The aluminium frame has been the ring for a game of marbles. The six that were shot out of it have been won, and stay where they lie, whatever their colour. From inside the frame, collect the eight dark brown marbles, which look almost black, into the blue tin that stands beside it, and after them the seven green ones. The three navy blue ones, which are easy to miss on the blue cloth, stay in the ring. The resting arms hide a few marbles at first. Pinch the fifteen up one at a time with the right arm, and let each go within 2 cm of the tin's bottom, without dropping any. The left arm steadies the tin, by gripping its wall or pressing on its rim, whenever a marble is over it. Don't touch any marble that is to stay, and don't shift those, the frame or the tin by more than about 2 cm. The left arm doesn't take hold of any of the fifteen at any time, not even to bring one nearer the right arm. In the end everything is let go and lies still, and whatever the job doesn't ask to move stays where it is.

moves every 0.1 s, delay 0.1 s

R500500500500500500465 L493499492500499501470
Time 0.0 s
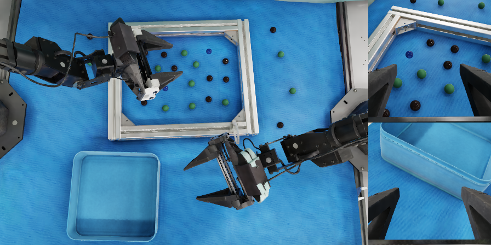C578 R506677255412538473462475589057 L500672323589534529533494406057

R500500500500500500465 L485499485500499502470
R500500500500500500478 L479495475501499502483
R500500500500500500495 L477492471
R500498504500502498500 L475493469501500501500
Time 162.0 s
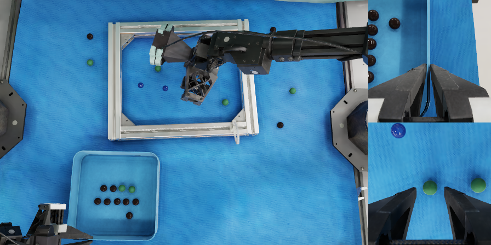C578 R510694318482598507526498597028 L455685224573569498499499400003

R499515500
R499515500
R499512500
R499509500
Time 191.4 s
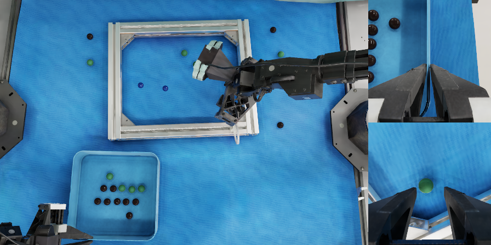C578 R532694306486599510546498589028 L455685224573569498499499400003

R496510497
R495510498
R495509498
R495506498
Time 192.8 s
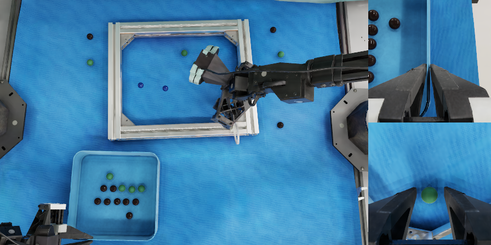C578 R531698305487599510546497589028 L455685224573569498499499400003

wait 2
R500500500500500500479
R500500500500501500479
R500500500500500500489
R500500500500500500494
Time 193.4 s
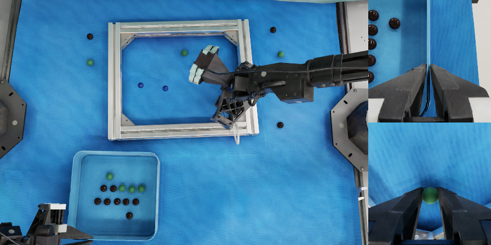C578 R531698305487599510547497588014 L455685224573569498499499400003

R500500500500500500494
R500500500500500500494
R500492500
R500485500
R497472499
R495463497
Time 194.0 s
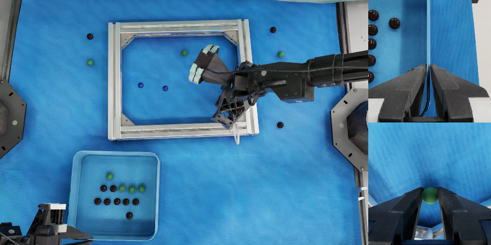C578 R531693305488599510547497588014 L455685224573569498499499400003

R490459492
R486458488
R489471491
R494483495
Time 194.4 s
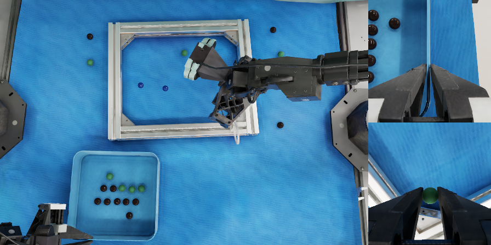C578 R527683302488599510546497589014 L455685224573569498499499400003

R499491500
R499493501
R499493501
R498493501
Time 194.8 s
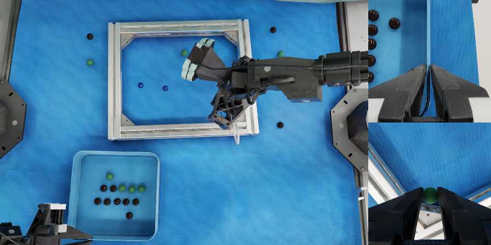C578 R527682302488599510546497589014 L455685224573569498499499400003

R498495501
R500498500
R500499501
hold
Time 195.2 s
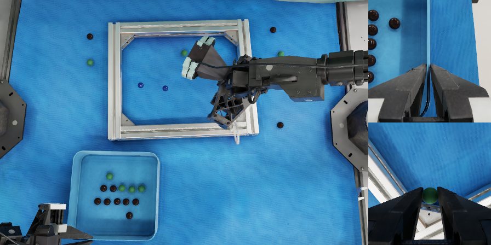C578 R527681302487599510547497588014 L455685224573569498499499400003

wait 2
R490499493
R481497486
R473498479500497500490
R470500475501495500490
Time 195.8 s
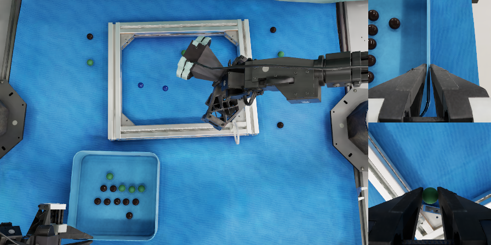C578 R520679298484598510546498589014 L455685224573569498499499400003

R469500475501494500490
R469500475501494499490
R468500476501494500490
R468500476501494500490
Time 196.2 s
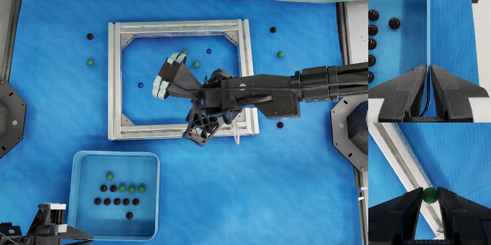C578 R510677291483598510541498591014 L455685224573569498499499400003

R468501476501493500490
R467500475501492501490
R467501475501492501490
R468501474501492501490
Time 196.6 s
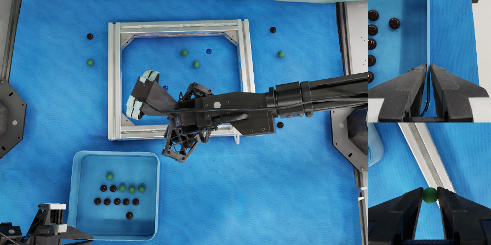C578 R498676283480598509534498594014 L455685224573569498499499400003

R468502475501492500490
R467501475501492501490
R467503475501493501490
R467504474501493501490
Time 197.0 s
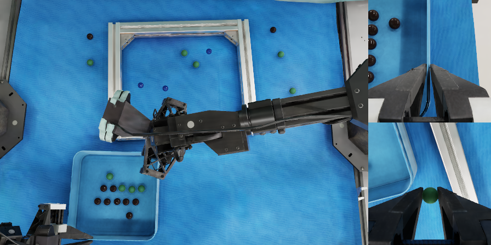C578 R486676275478597508526498597014 L455685224573569498499499400003

R468506475501494500490
R468507474501494501490
R470512476501496500490
R470515476501497500490
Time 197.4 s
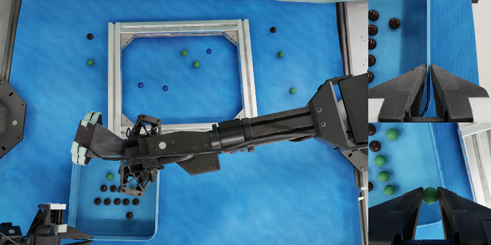C578 R473680266476597507520498598014 L455685224573569498499499400003

R475522479
R480524484
R487519489
R492517493
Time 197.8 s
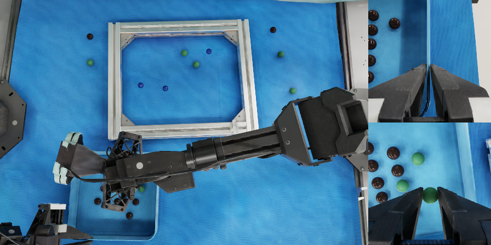C578 R467687262477597507519497598014 L455685224573569498499499400003

R495515496
R496515496
R496512496
R497510496
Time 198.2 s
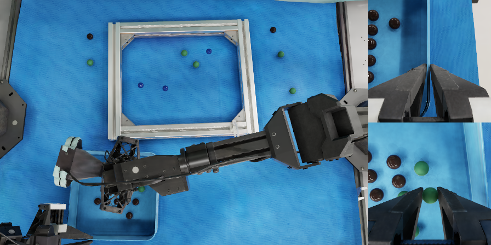C578 R466692261477597508519497598014 L455685224573569498499499400003

R498508496
R498507497
R499508497
R500509497
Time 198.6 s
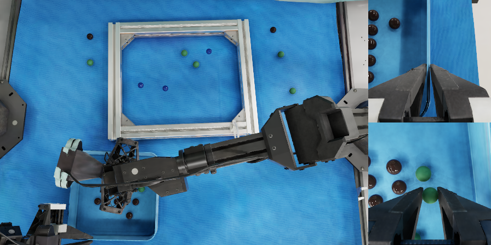C578 R465695261476597507519497598014 L455685224573569498499499400003

R501509497
R502506498
R502505498
R503504498
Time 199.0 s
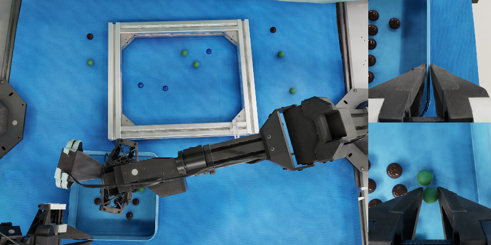C578 R465696261476597507519498598014 L455685224573569498499499400003

R503504499
R503504498
R502502498
R501501498
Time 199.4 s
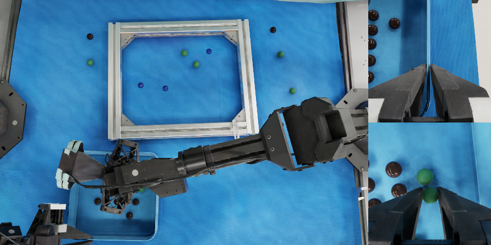C578 R465696260476597508519497598014 L455685224573569498499499400003

hold
hold
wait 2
R500501500500500500514
R500500500500500500508
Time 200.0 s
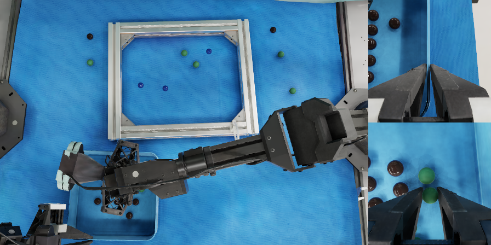C578 R465697260476597508519497598019 L455685224573569498499499400003

R500501500500500500505
hold
hold
hold
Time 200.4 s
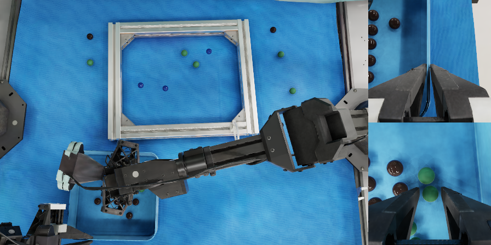C578 R465697260477597508519497598022 L455685224573569498499499400003

R500487501
R501476501
R501463503
R499450505
R500441511498500504500
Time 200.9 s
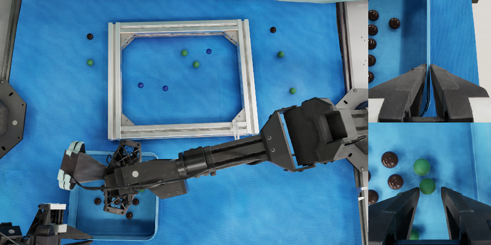C578 R468693261481598509519495598022 L455685224573569498499499400003

R504442517498500505500
R510453527499502504500
R514464535499503502500
R517474538499503502507
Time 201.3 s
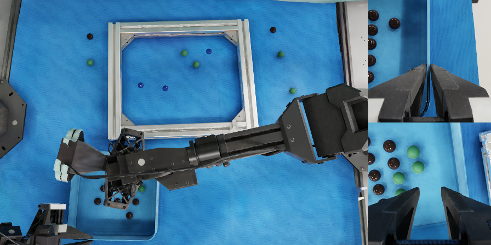C578 R472680268479598508520497598023 L455685224573569498499499400003

R519481539499503501507
R520486537499503501500
R520490537499504501500
R520493536499504502500
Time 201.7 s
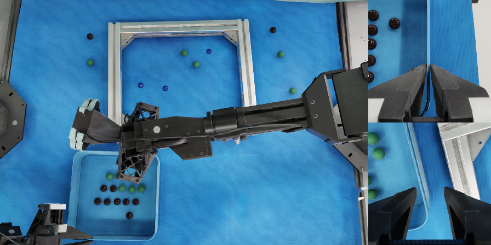C578 R480679279481598508523497597028 L455685224573569498499499400003

R521495536499504501500
R521497537499504501500
R520498537499504501500
R519499536499504501500
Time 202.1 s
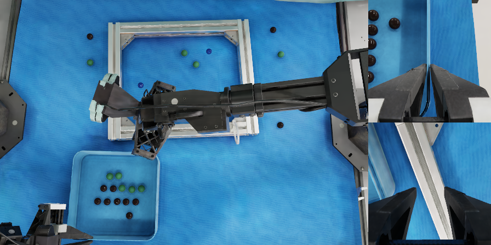C578 R487681289482598508527498596028 L455685224573569498499499400003

R520501536500504501500
R520502535500504501500
R520502535499504501500
R521503535499504500500
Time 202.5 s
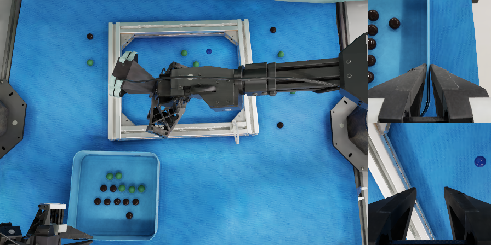C578 R495684302483598508532498595028 L455685224573569498499499400003

R521503537499504500500
R521504536500503500500
R520504536500503501500
R521504535500503501500
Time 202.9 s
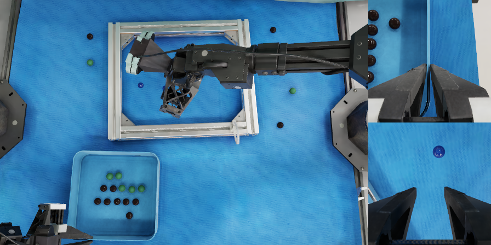C578 R503688313485599508535497594028 L455685224573569498499499400003

R520503534499503501500
R514500523
R512499521
R511499518
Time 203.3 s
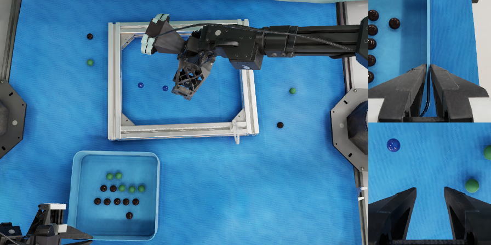C578 R508689320485599508536498593028 L455685224573569498499499400003

R511500518
R510499518
R506497513
R505496510
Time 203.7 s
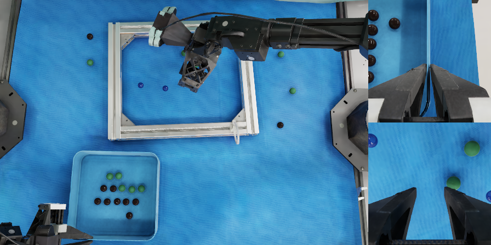C578 R511690325485599507536498593028 L455685224573569498499499400003

R505496509
R505496510
R505497511
R505497511
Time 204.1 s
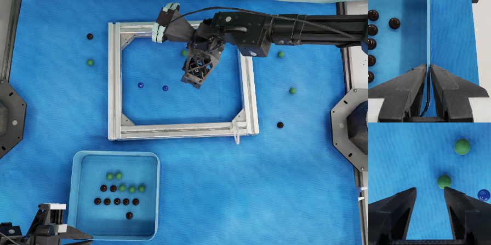C578 R513691327485599507536498593028 L455685224573569498499499400003

R506497510
R504496507
R503496505
R501496504
